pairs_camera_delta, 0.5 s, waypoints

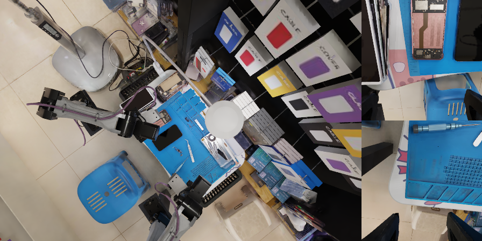R 28 300 1027, 0 6 100, 69 -73 5, 44. L -168 19 1037, 6 0 100, 58 81 -3, 80. Camera 1195, 0 -5 -100

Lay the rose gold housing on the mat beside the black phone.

done
